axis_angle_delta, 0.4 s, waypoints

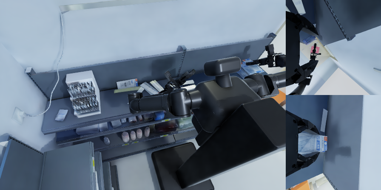R 411 -680 150, 71 2 -70, 7 -100 3, 76. L 368 -71 231, 40 -87 28, -61 -3 79, 103. Camera -367 512 1027, 59 -14 -80, -23 -97 0

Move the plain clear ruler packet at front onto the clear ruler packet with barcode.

right position: 0.0 0.0 0.0; rotation: 0.83 0.53 0.16 0.1; gripper: 6.2
left position: 6.5 -0.1 -2.7; rotation: 0.62 0.65 0.45 22.5; gripper: 10.3
